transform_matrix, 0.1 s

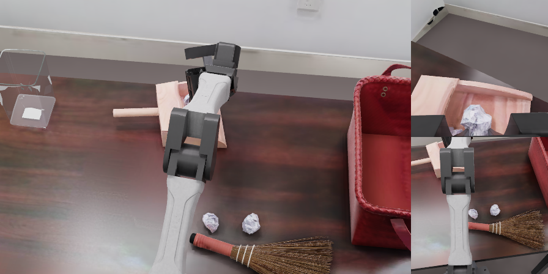R 574 -171 20, 68 28 -68, 22 -96 -18, 22. Camera -544 23 1196, 65 -13 -75, -19 -98 0
matrix: 0.702 0.219 0.677 0.574 0.028 -0.959 0.281 -0.171 0.711 -0.179 -0.680 0.020; gripper: 0.022

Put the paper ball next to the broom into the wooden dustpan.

matrix: 0.696 0.214 0.685 0.576 0.035 -0.963 0.266 -0.175 0.717 -0.161 -0.678 0.025; gripper: 0.020
